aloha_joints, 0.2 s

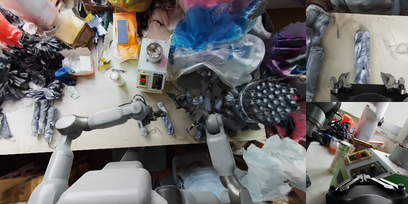R joints 83 -29 -134 101 31 24 -40, 441 -261 219, 60 76 -24, 77 -47 42, 0. L joints 9 -83 51 -89 22 -1 69, 288 -224 88, -22 -46 -86, -30 87 -38, 72. Camera 337 -177 1082, 6 0 -100, -5 -100 0
[0.158, -1.441, 0.898, -1.556, 0.382, -0.016, 1.197, 0.81, 1.445, -0.512, -2.344, 1.770, 0.533, 0.423, -0.703, 0.00]

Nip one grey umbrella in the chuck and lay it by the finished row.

[0.140, -1.467, 0.914, -1.528, 0.378, -0.032, 1.206, 0.80, 1.445, -0.512, -2.344, 1.770, 0.533, 0.423, -0.703, 0.00]
